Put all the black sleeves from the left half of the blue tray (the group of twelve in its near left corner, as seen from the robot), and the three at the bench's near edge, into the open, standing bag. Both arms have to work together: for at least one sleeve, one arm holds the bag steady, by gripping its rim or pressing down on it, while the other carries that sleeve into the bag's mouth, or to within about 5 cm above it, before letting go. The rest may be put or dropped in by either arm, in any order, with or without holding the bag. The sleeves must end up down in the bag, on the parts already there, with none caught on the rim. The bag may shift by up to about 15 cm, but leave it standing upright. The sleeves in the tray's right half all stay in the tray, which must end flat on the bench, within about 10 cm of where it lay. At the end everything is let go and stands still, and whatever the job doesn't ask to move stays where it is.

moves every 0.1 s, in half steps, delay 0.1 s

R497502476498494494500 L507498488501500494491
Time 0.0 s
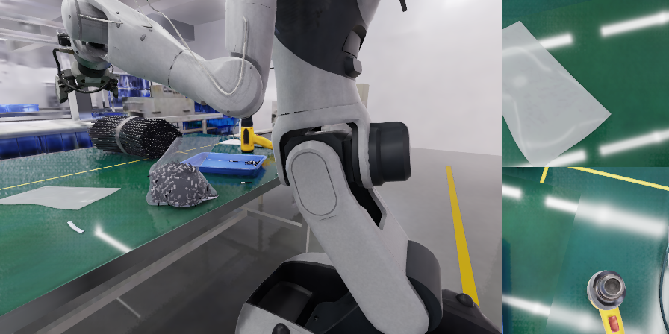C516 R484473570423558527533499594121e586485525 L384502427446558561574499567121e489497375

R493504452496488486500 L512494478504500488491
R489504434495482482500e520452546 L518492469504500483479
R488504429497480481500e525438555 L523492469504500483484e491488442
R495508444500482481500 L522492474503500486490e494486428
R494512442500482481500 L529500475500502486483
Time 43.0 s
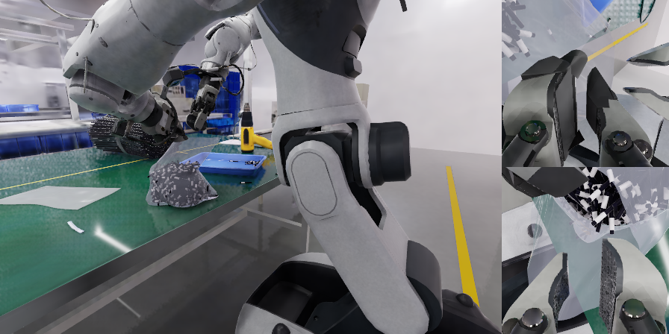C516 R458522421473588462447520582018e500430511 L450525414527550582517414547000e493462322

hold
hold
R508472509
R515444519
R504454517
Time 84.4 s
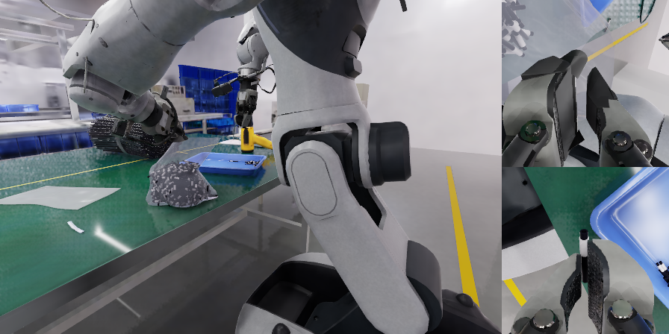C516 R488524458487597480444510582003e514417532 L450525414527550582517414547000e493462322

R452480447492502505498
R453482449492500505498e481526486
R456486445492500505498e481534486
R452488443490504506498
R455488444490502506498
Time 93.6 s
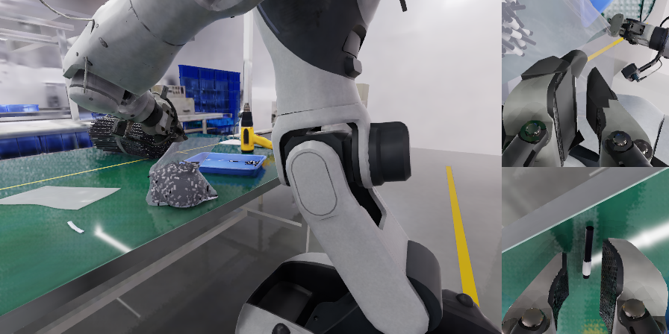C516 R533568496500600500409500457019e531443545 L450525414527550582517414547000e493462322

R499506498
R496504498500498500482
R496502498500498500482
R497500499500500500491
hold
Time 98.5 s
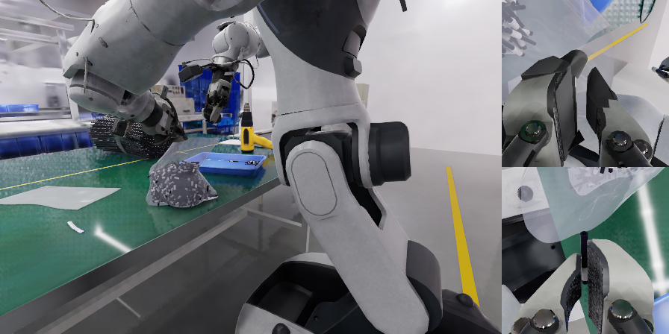C516 R467518430479590462438517577003e509445524 L450525414527550582517414547000e493462322

R468514447492520503498
R476516451496510500498
R478518462
R485512472e492522472
R496506486e499516487
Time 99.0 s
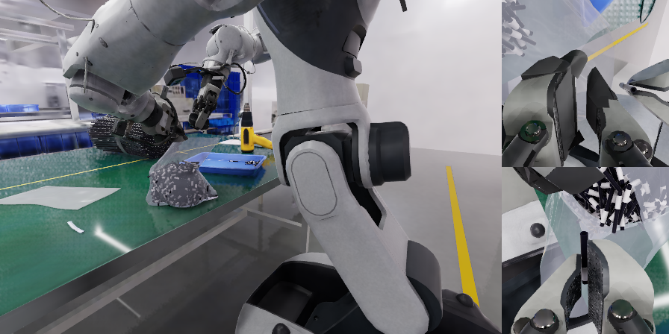C516 R459521419473589462447519583003e505451515 L450525414527550582517414547000e493462322

R502502492
R501502494499498498517
R502502496499498498517
R502502496500500500513
R502500496
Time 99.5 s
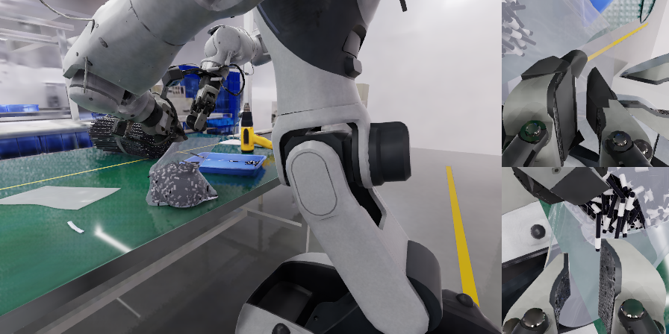C516 R458522418473589462446519582018e505453514 L450525414527550582517414547000e493462322

hold
hold
hold
R508472509
R515444519
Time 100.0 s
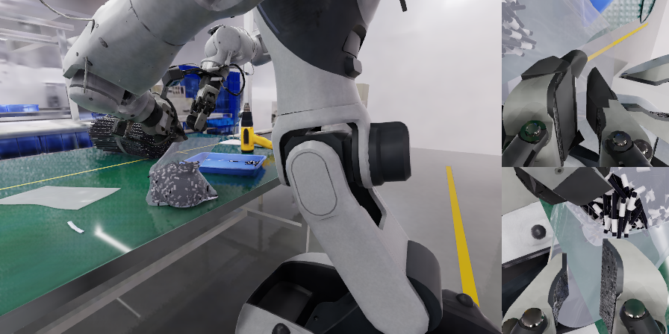C516 R459521418474589462446520582019e505453514 L450525414527550582517414547000e493462322

R503456519
R496484512
R497500507
R499500506
R497500507
R497500507
R498500504
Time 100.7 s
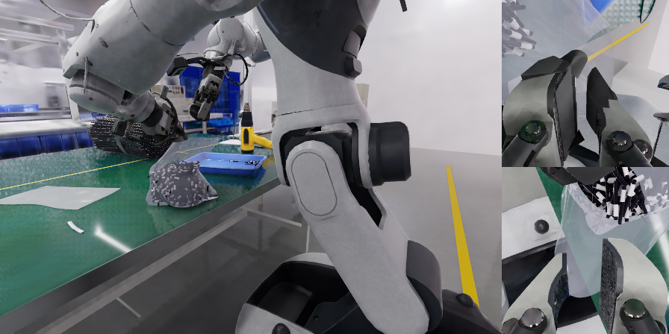C516 R461515420473588461446520582019e505450517 L450525414527550582517414547000e493462322

hold
hold
hold
R513490525501496502517 L498486494
R527482549504492502517 L496470490
R530482566507490503534 L491460487
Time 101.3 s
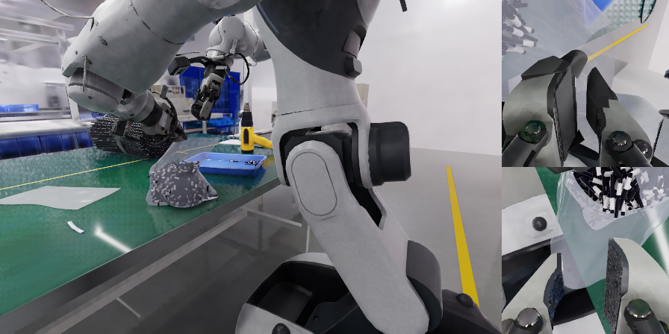C516 R462514423474589462445519581029e507448520 L450524413527551582516414548000e493461321

R526484571505490504525 L489462483
R523488566505490504516 L489466483
R519492571505492504526 L490468480
R518492574506490506524e549488552 L488470477
R517494572507492503515e550492549 L488474477e492472488
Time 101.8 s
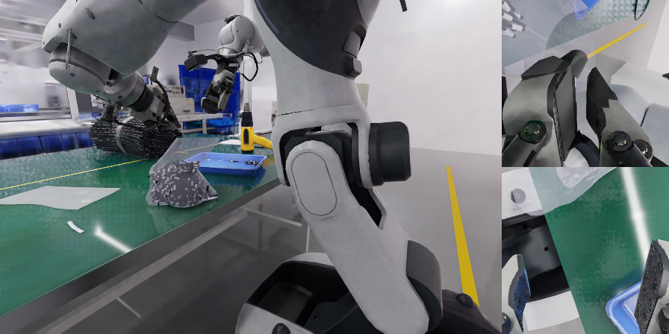C516 R469511439475589463437513576073e516442533 L448516409527551582516414548000e494457319

R515494569505492504512 L485476476501500502535e489468486
R512494571503492505510 L485480472500500500535
R512498571505492504506 L487480473500500500527
R510500572505492504500 L486480474501500502540
R510500575505492504500 L486480474503500501538e486470490
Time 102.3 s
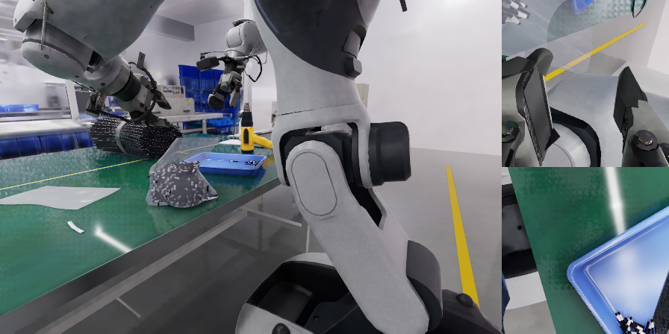C516 R473510456475590465430508571090e529439544 L444511402527551582517414548039e493452317

R508502573505494504500 L484482475502500499527e482464490
R508502568505492504500e559502526 L489490479499502498527
R507502560505492504500e554506522 L493492485500502500520
R505502549 L495492492500500500513
R506502539501496502500 L496492493e488472493
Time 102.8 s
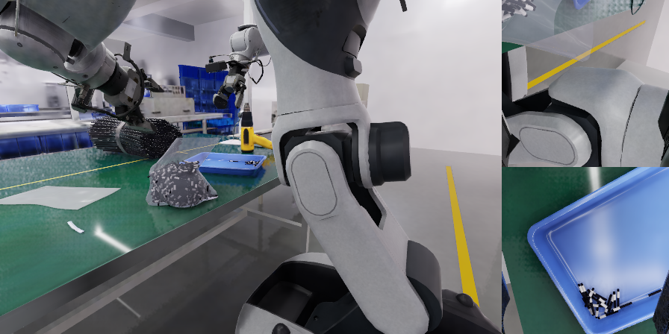C516 R474510472474591467425503566090e541437551 L442509397528550582517414547088e491448316

R503502531 L497492495e486468492
R502502525501498502500 L501496497
R501500521502498503500
R500500519 L499496503
R501500513501496502500 L499496503e489482498
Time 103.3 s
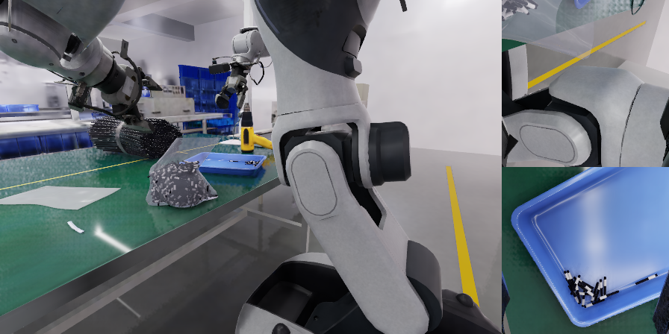C516 R475510479474591467423501564090e547436553 L441508396527551582516414548090e489444315

R501502513 L499496503e488478496
R500502514
R500502514
R499500510
R499500506
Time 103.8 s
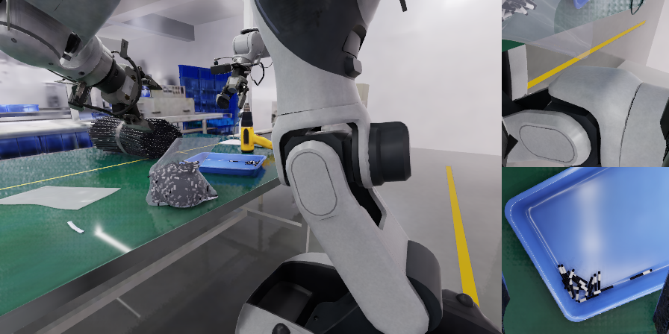C516 R476510482474591467422500563090e550436553 L441508396528550582516414548090e487442314

Le493486497
Le494488499
hold
hold
hold
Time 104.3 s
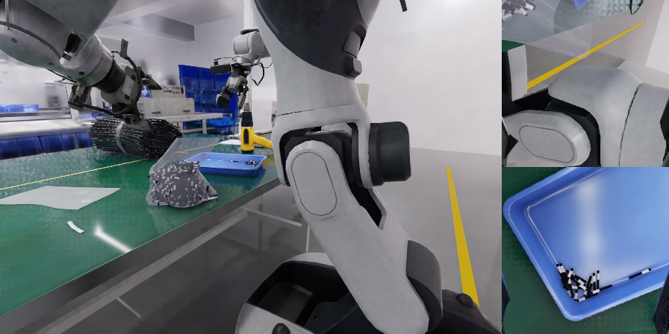C516 R476510483474591467422500563090e550436553 L441508396527550582516414547090e487440314

hold
hold
hold
hold
hold
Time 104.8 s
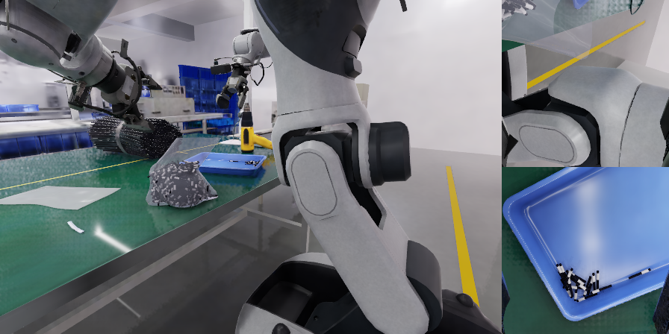C516 R476510483474591467422500563090e550436553 L441508396527550582516414547090e487440314

hold
hold
hold
hold
hold
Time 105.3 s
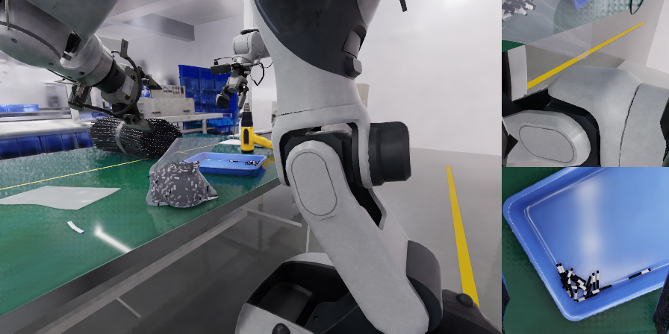C516 R476510483474591467422500563090e550436553 L441508396527550582516413547090e487440314

done
